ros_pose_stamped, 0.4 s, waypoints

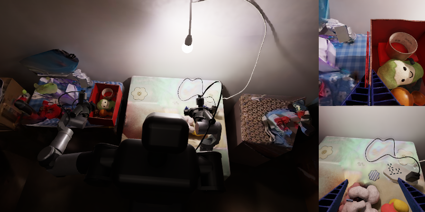R 440 -214 257, 81 14 -57, 16 -99 -2, 103. L 478 487 169, 82 1 -57, 0 -100 -1, 4. Camera -168 -14 1337, 48 2 -88, 7 -100 1
right_pose: {position: {x: 0.4405, y: -0.2143, z: 0.2571}, orientation: {x: -0.883, y: -0.068, z: -0.463, w: 0.044}}
right_gripper: {position: 0.1034}
left_pose: {position: {x: 0.4777, y: 0.4867, z: 0.1691}, orientation: {x: -0.885, y: 0.004, z: -0.466, w: 0.006}}
left_gripper: {position: 0.0041}

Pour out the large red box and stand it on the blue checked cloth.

left_pose: {position: {x: 0.4879, y: 0.4397, z: 0.1925}, orientation: {x: -0.869, y: 0.155, z: -0.469, w: 0.002}}
left_gripper: {position: 0.0000}
